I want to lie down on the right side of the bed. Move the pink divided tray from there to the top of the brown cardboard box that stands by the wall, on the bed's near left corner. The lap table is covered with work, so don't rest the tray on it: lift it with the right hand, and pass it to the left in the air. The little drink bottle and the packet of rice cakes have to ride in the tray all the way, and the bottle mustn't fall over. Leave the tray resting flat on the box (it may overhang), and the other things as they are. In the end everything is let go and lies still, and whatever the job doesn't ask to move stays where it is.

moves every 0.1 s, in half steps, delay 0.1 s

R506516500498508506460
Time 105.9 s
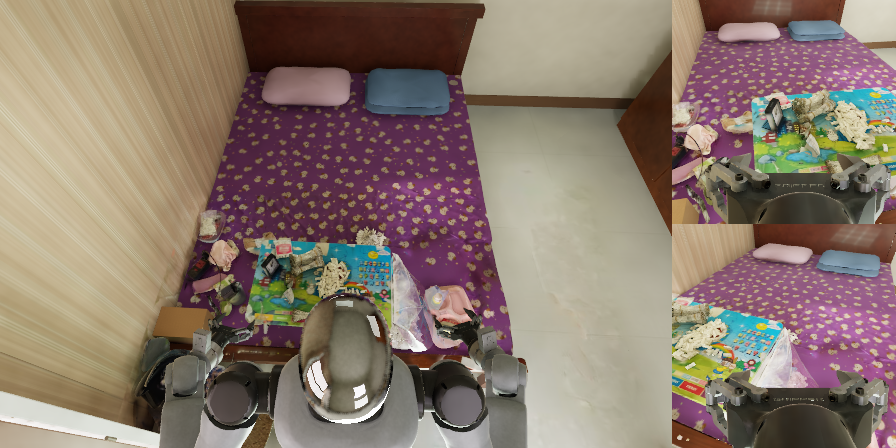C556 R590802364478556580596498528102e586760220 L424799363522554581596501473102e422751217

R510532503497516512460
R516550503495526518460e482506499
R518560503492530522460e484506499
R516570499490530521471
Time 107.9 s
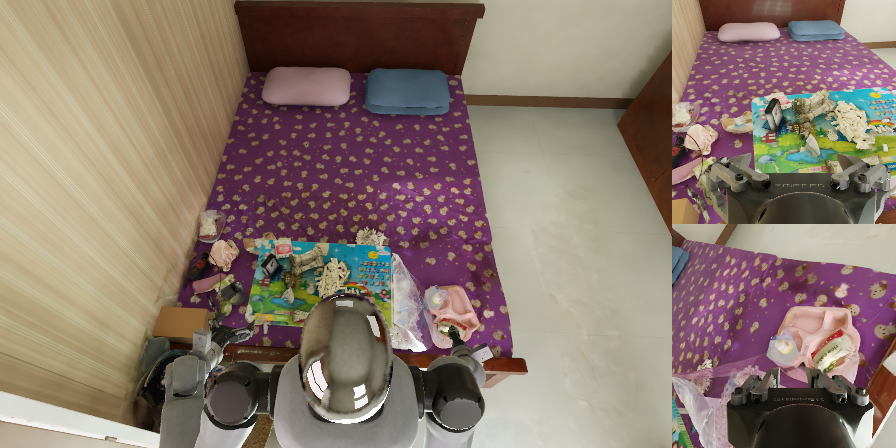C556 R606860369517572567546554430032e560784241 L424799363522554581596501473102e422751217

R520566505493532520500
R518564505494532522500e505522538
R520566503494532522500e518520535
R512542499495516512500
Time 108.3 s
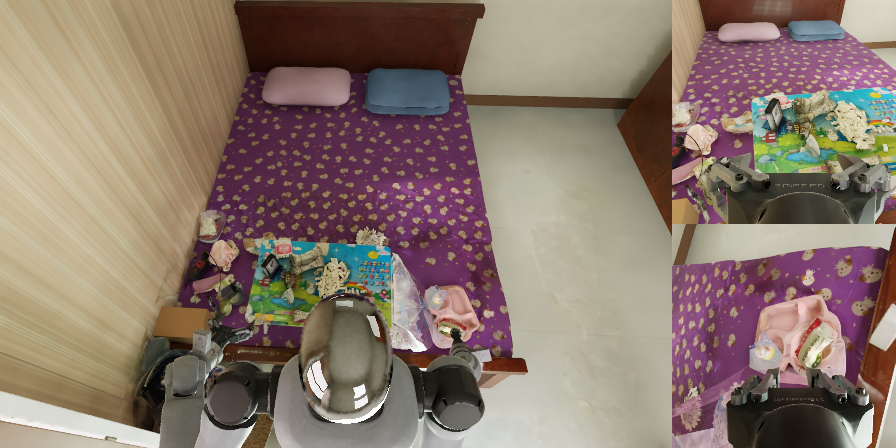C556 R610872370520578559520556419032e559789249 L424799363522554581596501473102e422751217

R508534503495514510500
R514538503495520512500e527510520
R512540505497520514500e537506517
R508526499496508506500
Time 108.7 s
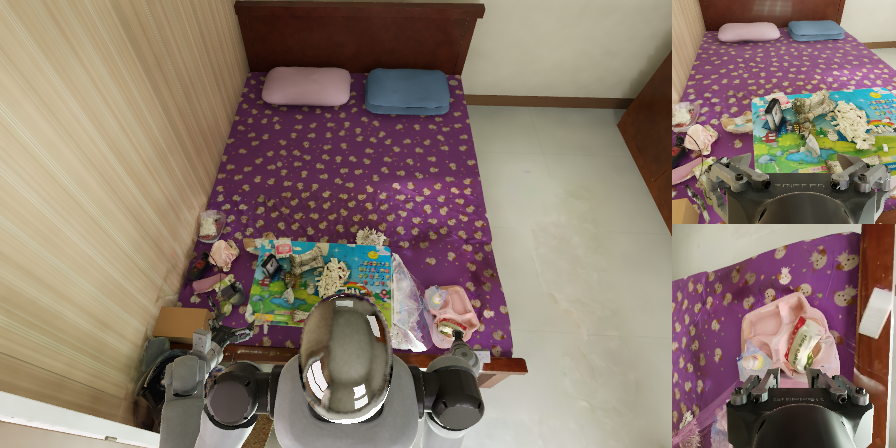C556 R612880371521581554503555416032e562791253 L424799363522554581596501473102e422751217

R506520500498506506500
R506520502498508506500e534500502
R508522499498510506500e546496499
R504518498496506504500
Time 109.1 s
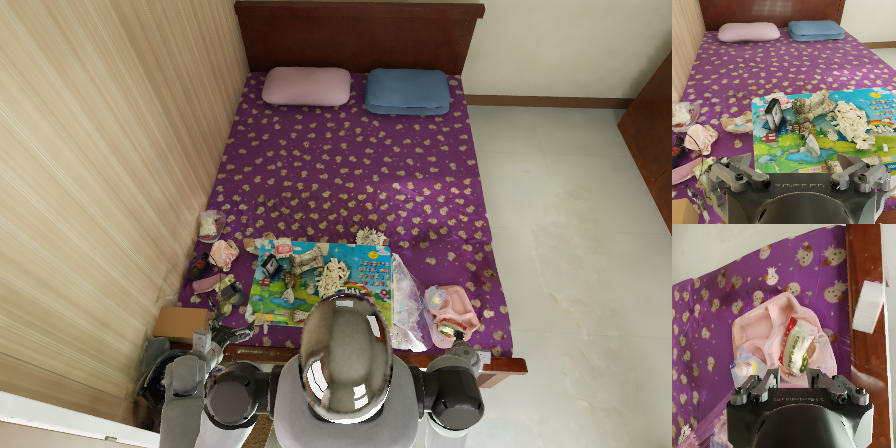C556 R614884372521583552494554416032e567792255 L424799363522554581596501473102e422751217

R502518496496504504500
R504512502500506504500e536496499
R506512500500506504500e548492495
R506514496498502502500
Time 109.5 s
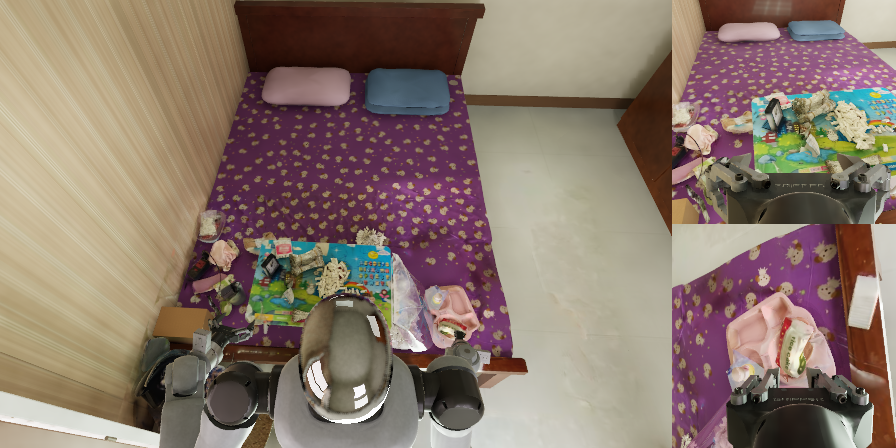C556 R615886373520584550488552416032e572791255 L424799363522554581596501473102e422751217

R502512496498502502500
R500506498e522496500
R500502500e522494498
hold
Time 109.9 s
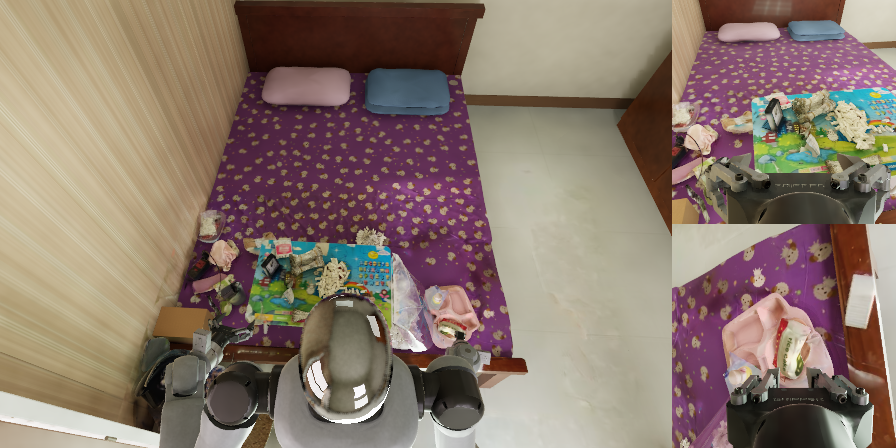C556 R615888373520585549486552416032e577791255 L424799363522554581596501473102e422751217

hold
hold
hold
R504528500495502512521
R508554503488502523521
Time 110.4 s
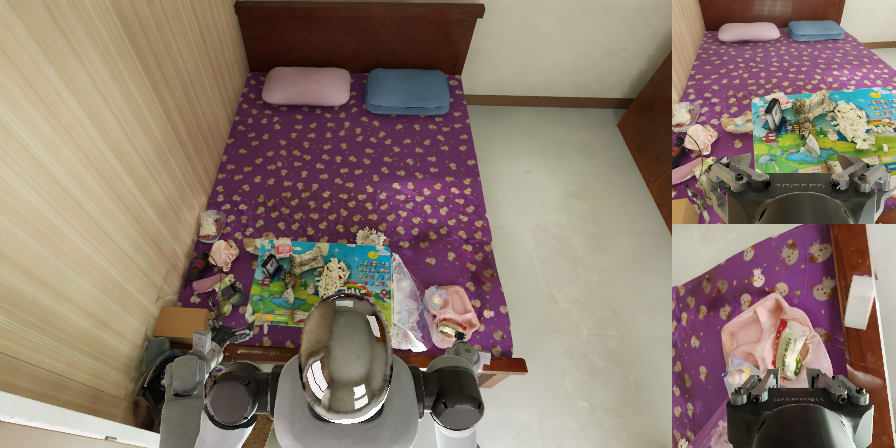C556 R614889372518586548485551415035e579791256 L424799363522554581596501473102e422751217

R520562505486502525515e552508560
R522560506488502525500e554506564
R514538499491500513500
R510534499493502512500
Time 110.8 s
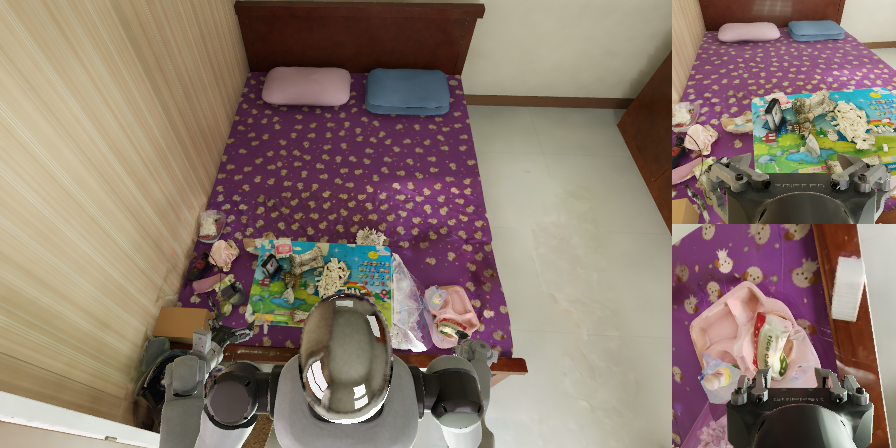C556 R617900373503591541477541412053e586792267 L424799363522554581596501473102e422751217

R506540502493502518500
R512540503491502515500
R510522503495502508500
R506518500495500508500
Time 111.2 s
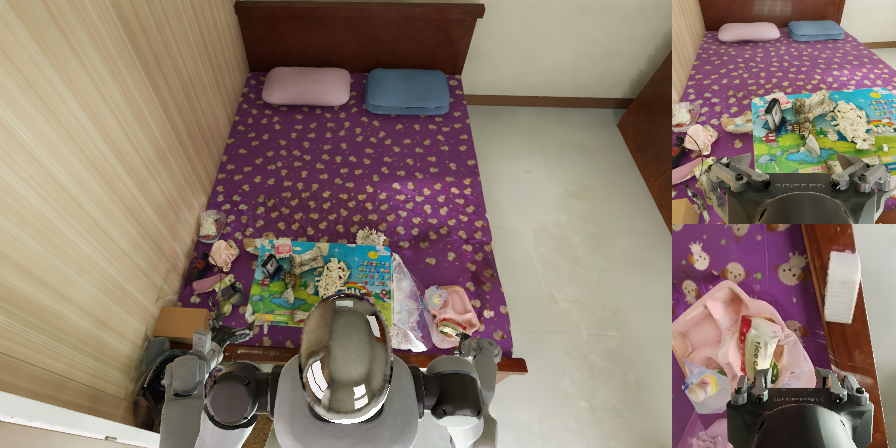C556 R618906373494593537473534410053e590793275 L424799363522554581596501473102e422751217

R504520500495500510500
R508518505495502508500
R504516500498500506500
R502512500498500506500e519494519
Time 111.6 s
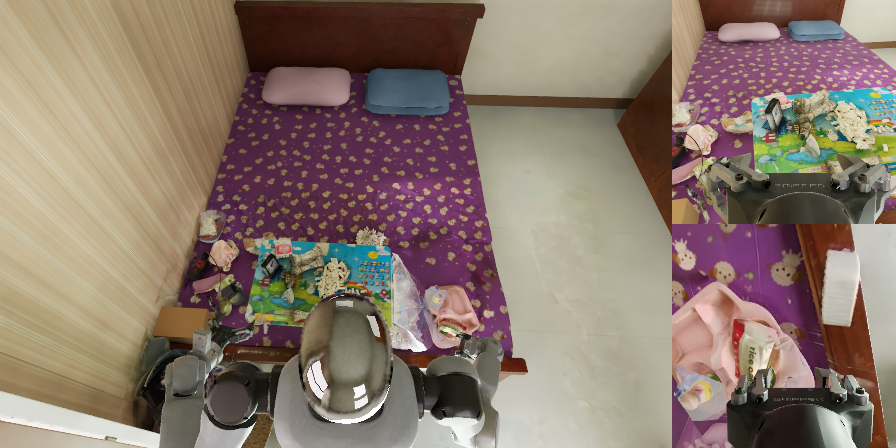C556 R618910374489593534471530409053e592793281 L424799363522554581596501473102e422751217

R504512500498500506500
R506512502498500504500
R504512502498500504500
R502508502
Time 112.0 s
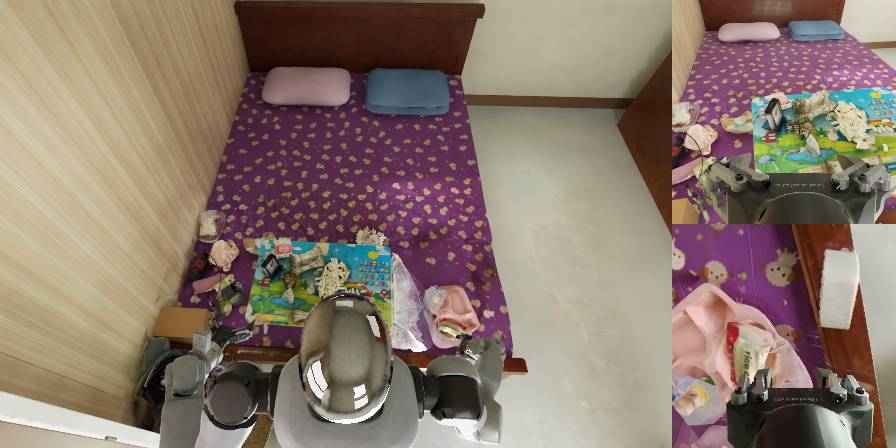C556 R619913373485593533469527409053e594792285 L424799363522554581596501473102e422751217

R504502502
hold
hold
hold
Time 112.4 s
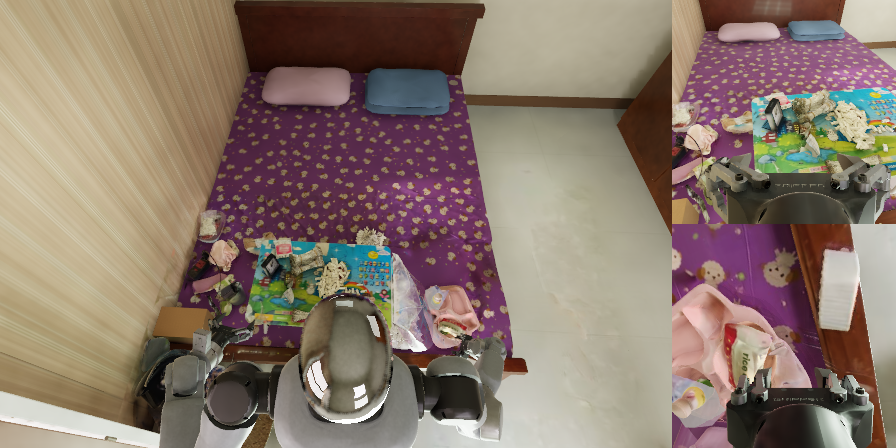C556 R619913373485593532469527409053e595792287 L424799363522554581596501473102e422751217

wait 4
R495516508500502502500
R493528512
R493530510
R494520502
R494516502
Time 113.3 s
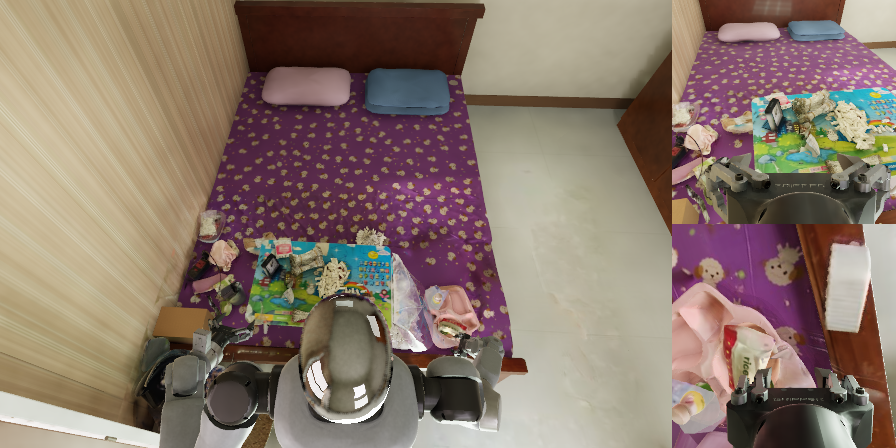C556 R619917376484593533468527409053e595792292 L424799363522554581596501473102e422751217

R494518504
R494516506
R494516502
R494516500
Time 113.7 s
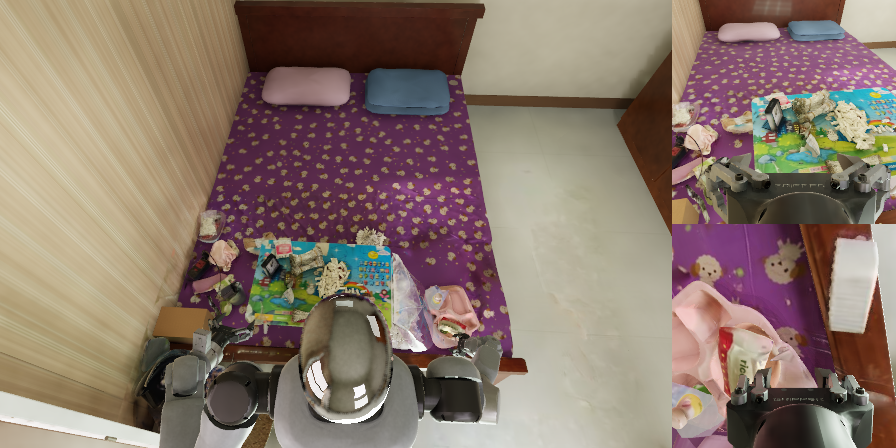C556 R618920377484593533468527409053e595791296 L424799363522554581596501473102e422751217

R494514502
R494512504e509494519
R496510504e509494515
R502506498
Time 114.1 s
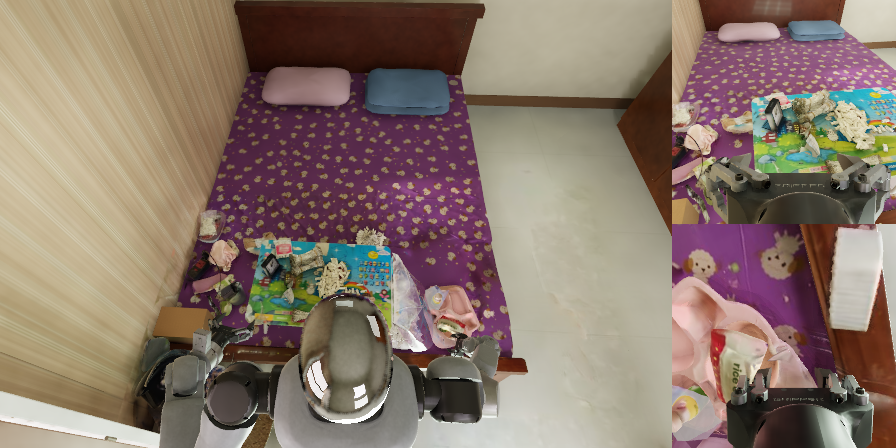C556 R617923378484593533468527409053e596791300 L424799363522554581596501473102e422751217

hold
hold
hold
R500500498498500500460
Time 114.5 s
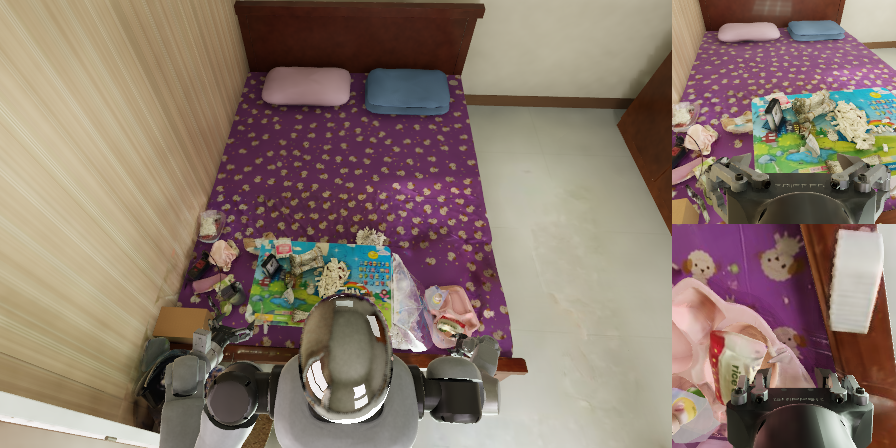C556 R617923378484593533468526409053e596790301 L424799363522554581596501473102e422751217

R498500496498500500460
R498500498500500500460
R498500498500500500460
R492500497500508500460
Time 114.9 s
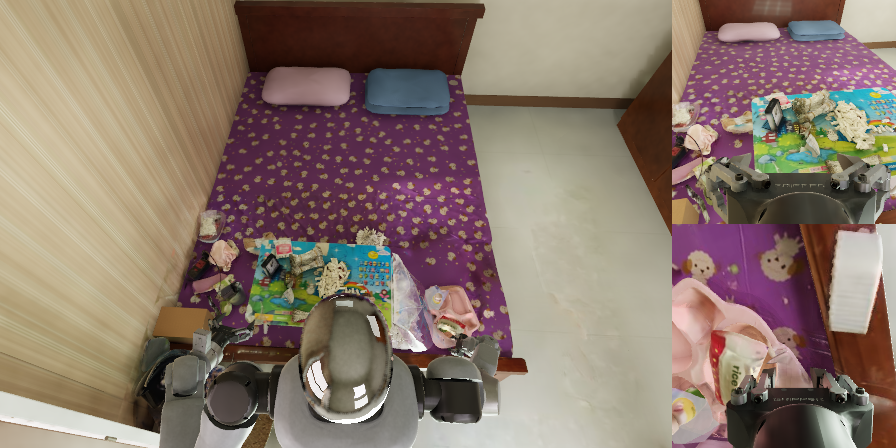C556 R618923378484593532469526409042e596791300 L424799363522554581596501473102e422751217

R486500499500516500490
R470502500502526500490
R464502499502536500490
R460500501502538502490
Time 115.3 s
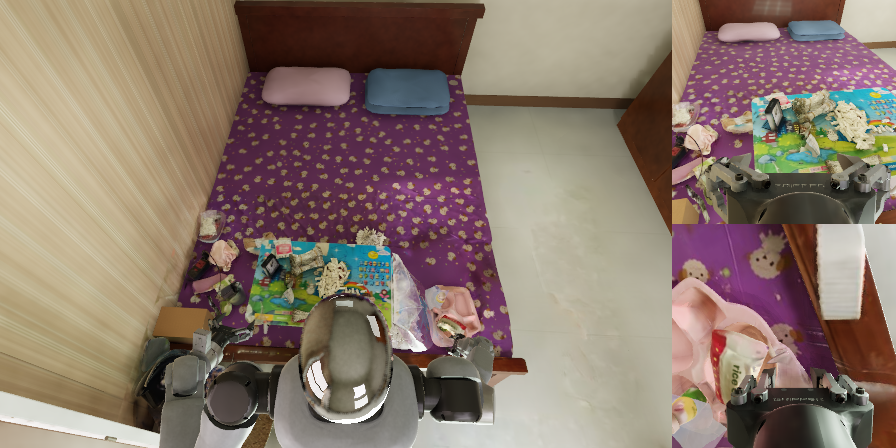C556 R615923379490593535455527415042e591793295 L424799363522554581596501473102e422751217

R461500507500538502490
R465500512500538500490
R467500512502534500490
R477500506502522502490
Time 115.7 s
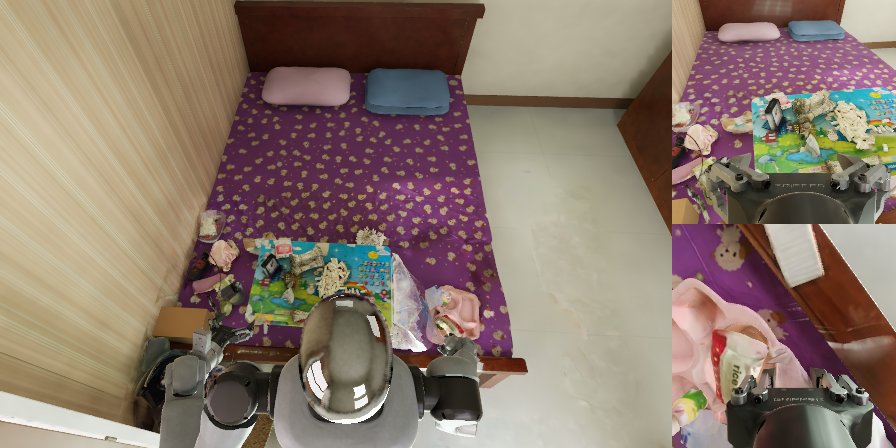C556 R609923381501593536434528430041e581796289 L424799363522554581596501473102e422751217

R483500507502518502490e490502493
R487500507500520500490e492502495
R486502503498516500490
R486502505500516502490
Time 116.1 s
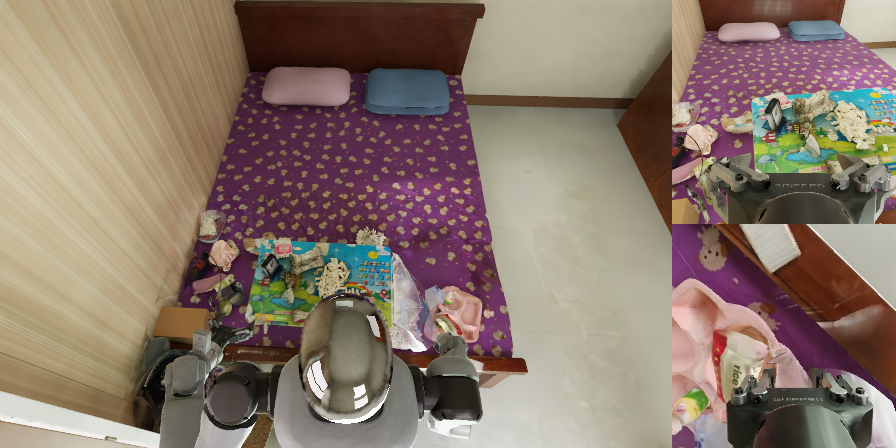C556 R607923384506593537425528441041e577797289 L424799363522554581596501473102e422751217

R488502503500512502490
R488502503500512502490
R490500505500514502490e500500500
R488502505500512502490e506500498
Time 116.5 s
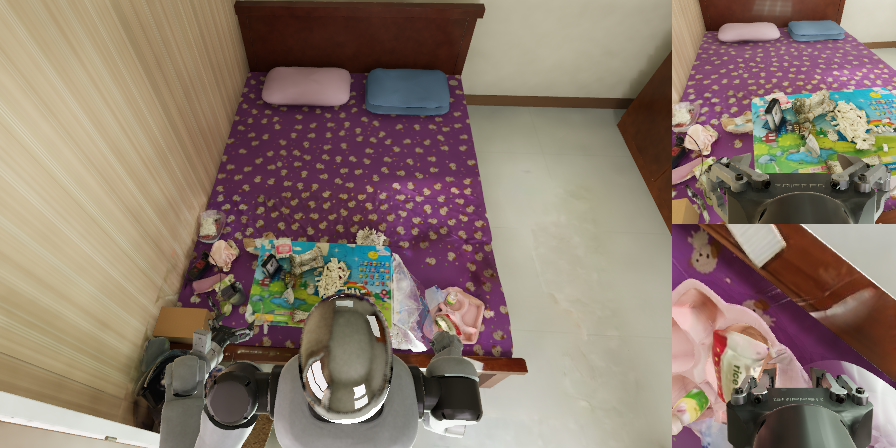C556 R605923385509593537419528449041e574798289 L424799363522554581596501473102e422751217

R494502500
R496502496
R498502496
R498502496
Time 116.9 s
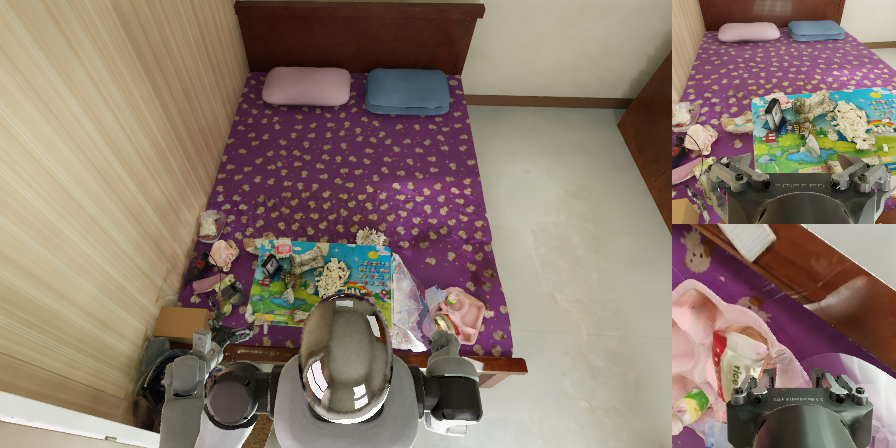C556 R604923386510593537417528451040e574798289 L424799363522554581596501473102e422751217

R498502496
R498502496
R498502496
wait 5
R498500498500502500514
R498500498500502500508
R497478492500500500506
R497454492e514496449
R497440488e519492433
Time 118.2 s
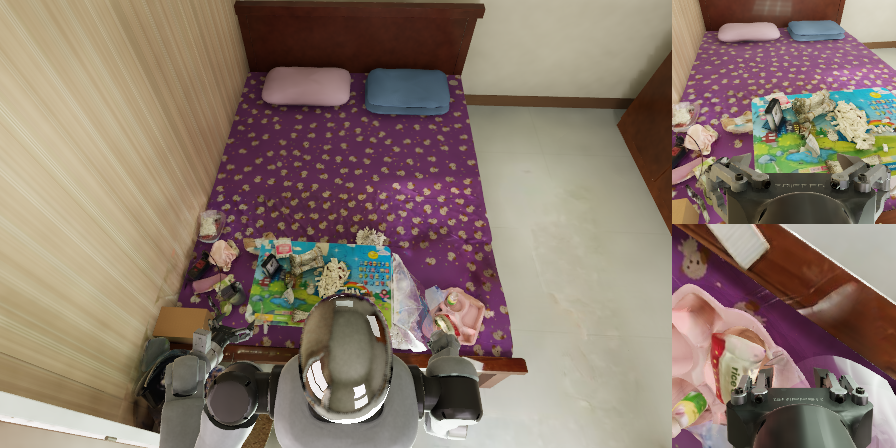C556 R603921383509593535416526452048e574797285 L424799363522554581596501473102e422751217

R499434484502496494500
R515450489507486486500
R529470492510476479500
R537486487510474475500e545482463
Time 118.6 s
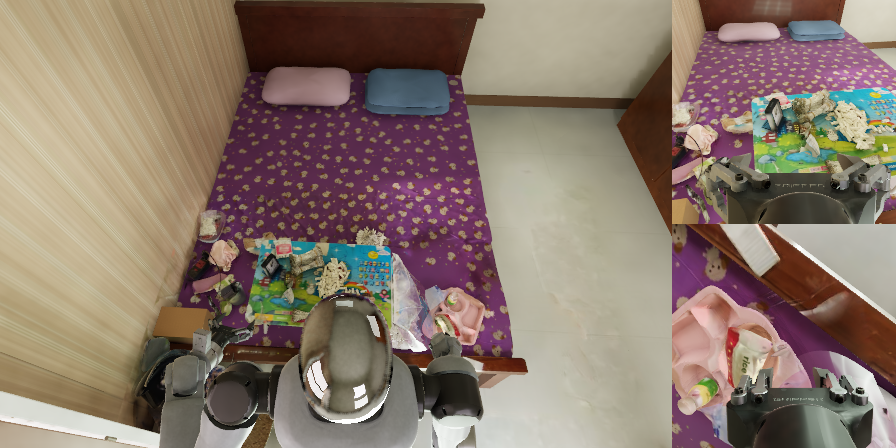C556 R604911379513592538421532447048e578796273 L424799363522554581596501473102e422751217

R533492488510472475500e546482469
R535496488508472474500
R533496488508474474500
R535498486506474474500
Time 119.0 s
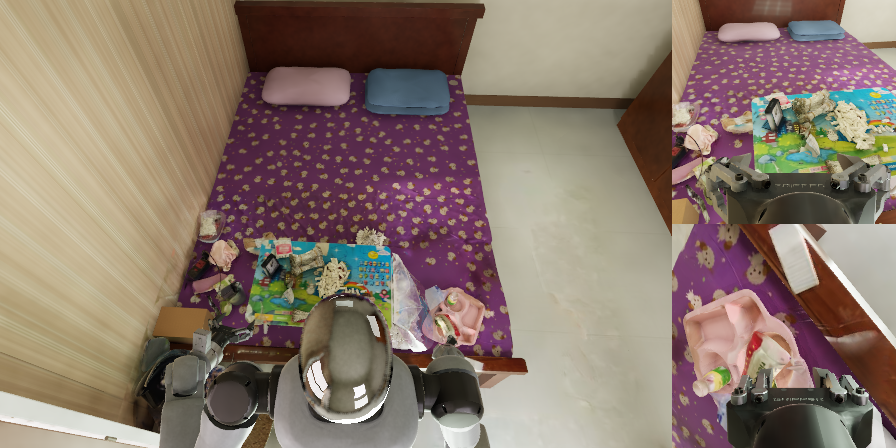C556 R611910376521586547440549436048e585793267 L424799363522554581596501473102e422751217

R535500486506472474500
R537500491508472474500
R539504489508474476500
R543506489508476476500
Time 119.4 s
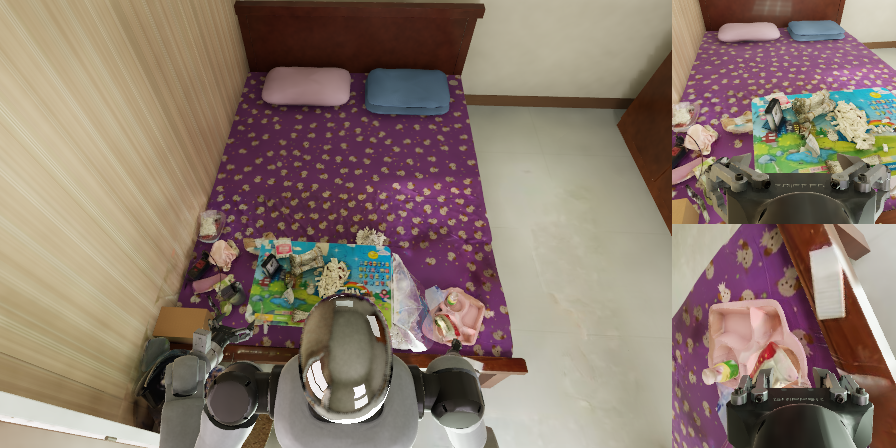C556 R617911373526579556464562430048e590790265 L424799363522554581596501473102e422751217

R543506491506478478500
R530506494503484486500
R526502504503490492500
R522502508502494494500
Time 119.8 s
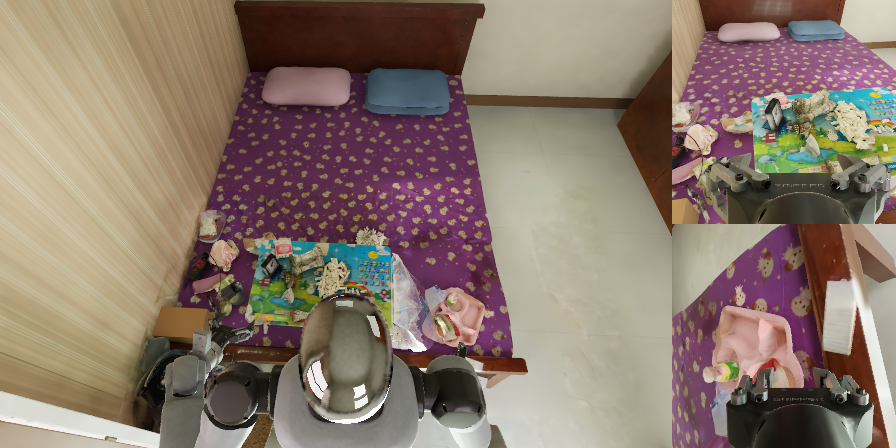C556 R624913370527574562482567428048e594789266 L424799363522554581596501473102e422751217

R522502508502494494500
R516502507502496496500
R516500507502496496500
R511498511504496496500
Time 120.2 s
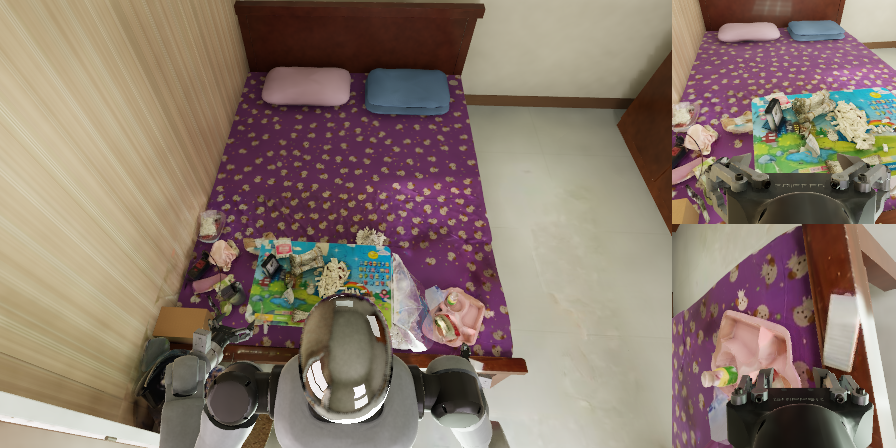C556 R628914370528573563486568428048e596789269 L424799363522554581596501473102e422751217

R513498509
R512500507502496496500
R509498509
R505498508
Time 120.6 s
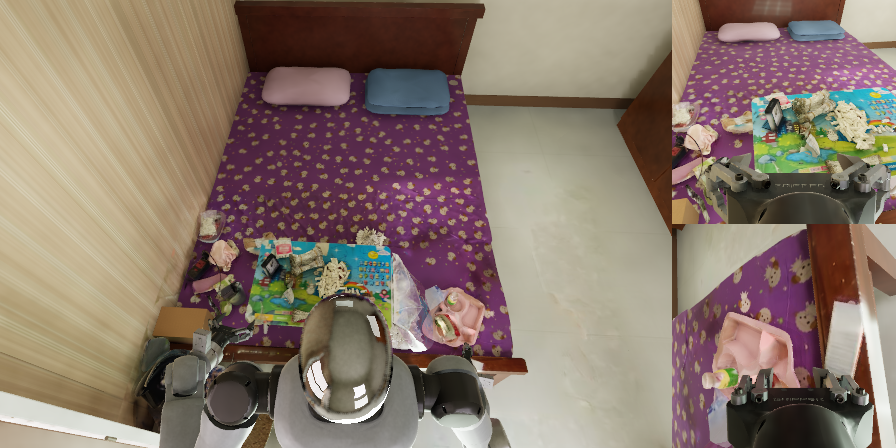C556 R631915370528571564489569428048e596789270 L424799363522554581596501473102e422751217

R501496510
R499494508
R499494508
R499494510
R499494510
R500494506
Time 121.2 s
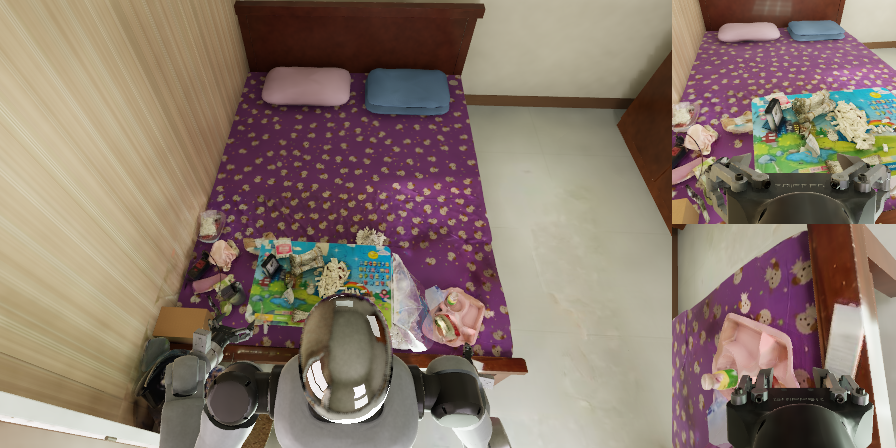C556 R631915370528571564489569428048e596789271 L424799363522554581596501473102e422751217

R500496504
hold
hold
hold
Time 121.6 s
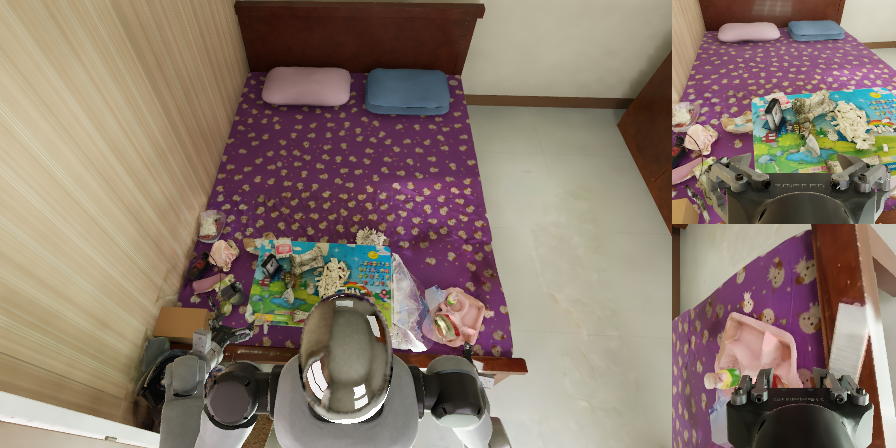C556 R631915371528571565489569429048e596790272 L424799363522554581596501473102e422751217

R507518513500500500481
R514532525500498500481
R514534525500500500487
R509526513
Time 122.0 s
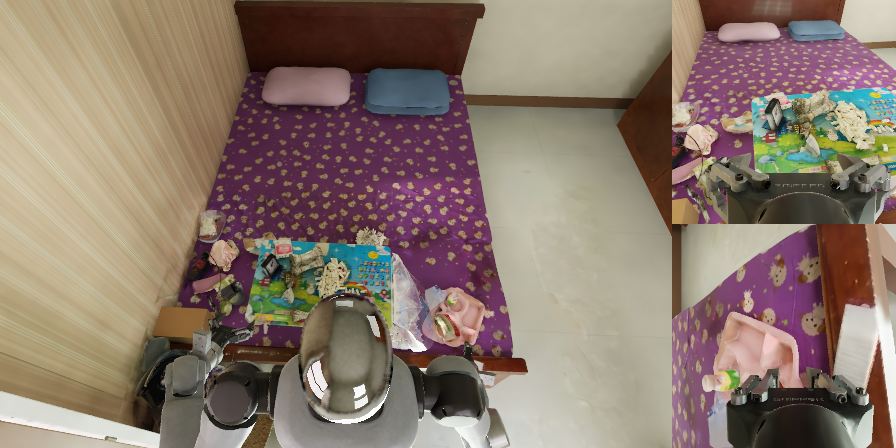C556 R633918375527570566490570429031e596791278 L424799363522554581596501473102e422751217

R503522508
R503518512
R503514514
R501512512
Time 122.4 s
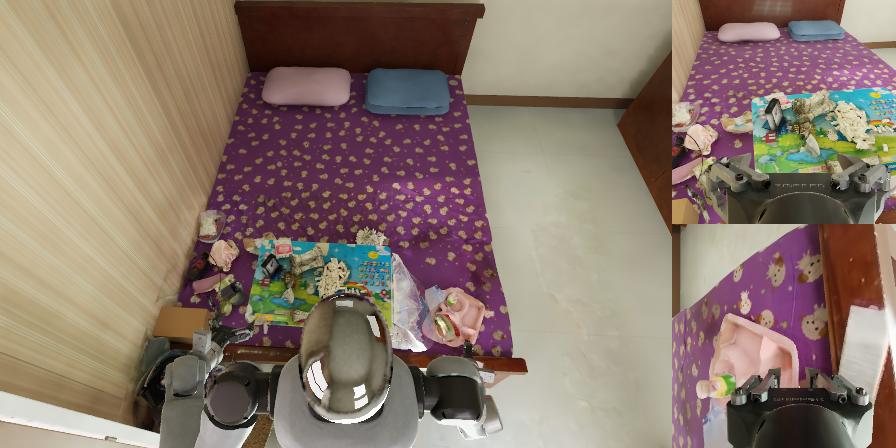C556 R635921377528570566490570429029e594792287 L424799363522554581596501473102e422751217

R501512508
R499510508
R500510506
R499510508
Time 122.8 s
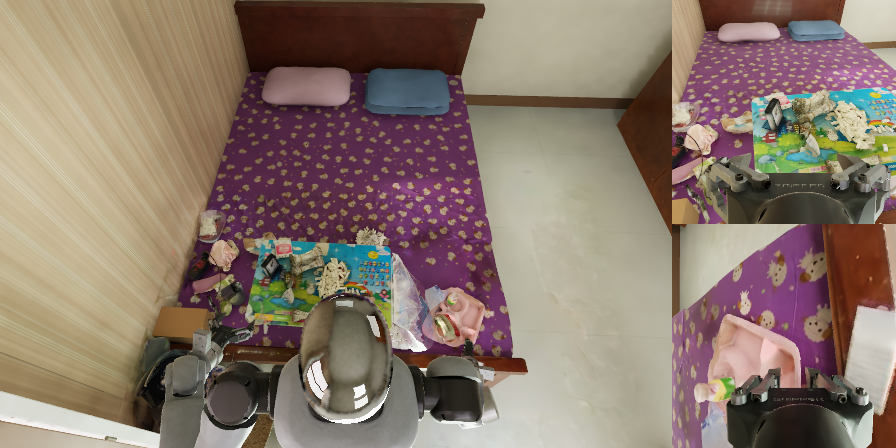C556 R636923380528570566490570429029e593792294 L424799363522554581596501473102e422751217

R500508506
R498506502
R496504500
R494504500
